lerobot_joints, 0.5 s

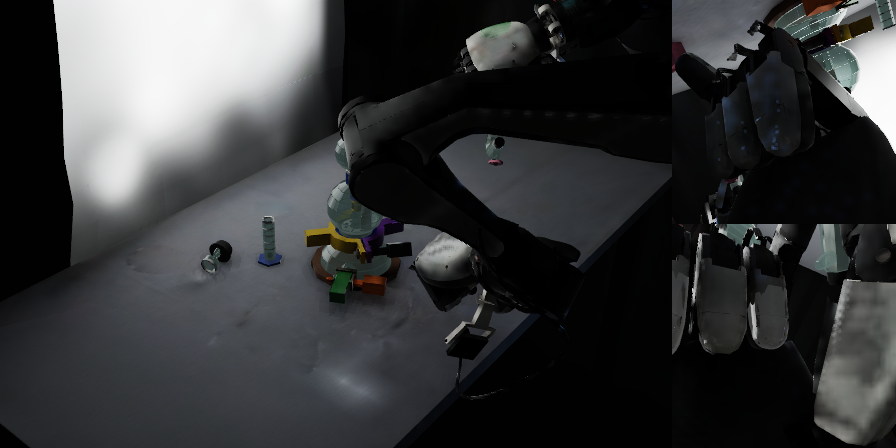R joints -6 -37 25 -25 -22 -51, 331 -95 212, -22 33 -92, -76 -65 -5, 15, tips 43 94 67, 45 52 72, 27 74 5, 40 74 -9, 51 73 -27. L joints 75 -73 30 -40 -85 87, 230 69 48, -1 -88 -48, 100 -3 5, 28, tips 36 -100 69, 35 -46 71, 12 -75 5, 24 -76 -10, 38 -77 -26. Camera -248 942 737, 56 -66 -51, -76 -65 0
{"right_j1.pos": -5.9, "right_j2.pos": -37.3, "right_j3.pos": 25.4, "right_j4.pos": -24.8, "right_j5.pos": -22.4, "right_j6.pos": -51.2, "right_grip.pos": 16, "right_thumb_x.pos": 43.5, "right_thumb_y.pos": 93.9, "right_thumb_z.pos": 66.9, "right_index_x.pos": 45.4, "right_index_y.pos": 52.2, "right_index_z.pos": 71.6, "right_middle_x.pos": 26.9, "right_middle_y.pos": 74.4, "right_middle_z.pos": 4.5, "right_ring_x.pos": 40.3, "right_ring_y.pos": 74.3, "right_ring_z.pos": -8.8, "right_little_x.pos": 51.3, "right_little_y.pos": 72.9, "right_little_z.pos": -27.1, "left_j1.pos": 74.6, "left_j2.pos": -72.9, "left_j3.pos": 29.6, "left_j4.pos": -40.4, "left_j5.pos": -84.9, "left_j6.pos": 87.5, "left_grip.pos": 29, "left_thumb_x.pos": 35.6, "left_thumb_y.pos": -99.9, "left_thumb_z.pos": 68.9, "left_index_x.pos": 35.0, "left_index_y.pos": -45.8, "left_index_z.pos": 70.6, "left_middle_x.pos": 12.3, "left_middle_y.pos": -74.6, "left_middle_z.pos": 4.9, "left_ring_x.pos": 24.2, "left_ring_y.pos": -76.4, "left_ring_z.pos": -9.7, "left_little_x.pos": 38.0, "left_little_y.pos": -77.5, "left_little_z.pos": -25.8}

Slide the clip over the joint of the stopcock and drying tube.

{"right_j1.pos": -5.9, "right_j2.pos": -37.3, "right_j3.pos": 25.4, "right_j4.pos": -24.8, "right_j5.pos": -22.4, "right_j6.pos": -51.2, "right_grip.pos": 0, "right_thumb_x.pos": 43.5, "right_thumb_y.pos": 94.0, "right_thumb_z.pos": 66.9, "right_index_x.pos": 45.4, "right_index_y.pos": 52.0, "right_index_z.pos": 71.7, "right_middle_x.pos": 26.8, "right_middle_y.pos": 74.4, "right_middle_z.pos": 4.5, "right_ring_x.pos": 40.3, "right_ring_y.pos": 74.3, "right_ring_z.pos": -8.9, "right_little_x.pos": 51.3, "right_little_y.pos": 72.9, "right_little_z.pos": -27.1, "left_j1.pos": 58.1, "left_j2.pos": -83.3, "left_j3.pos": 38.0, "left_j4.pos": -58.0, "left_j5.pos": -79.7, "left_j6.pos": 97.6, "left_grip.pos": 36, "left_thumb_x.pos": 35.7, "left_thumb_y.pos": -99.3, "left_thumb_z.pos": 68.8, "left_index_x.pos": 35.0, "left_index_y.pos": -46.3, "left_index_z.pos": 70.4, "left_middle_x.pos": 12.3, "left_middle_y.pos": -74.6, "left_middle_z.pos": 4.9, "left_ring_x.pos": 24.2, "left_ring_y.pos": -76.4, "left_ring_z.pos": -9.7, "left_little_x.pos": 37.9, "left_little_y.pos": -77.4, "left_little_z.pos": -25.9}
